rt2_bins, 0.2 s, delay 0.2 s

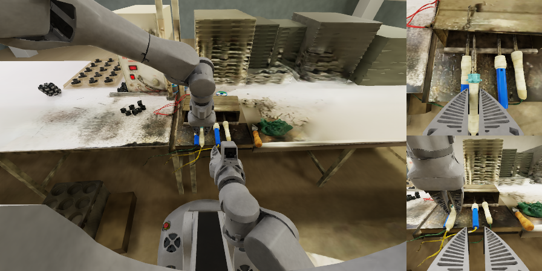R 220 -48 75, 92 1 -38, 1 -100 0, 33. L 336 27 59, 38 1 -93, 2 -100 0, 20. Camera -225 23 544, 75 0 -67, -1 -100 0

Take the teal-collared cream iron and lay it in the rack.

0 128 128 128 128 128 128 183 127 121 128 128 128 128 255
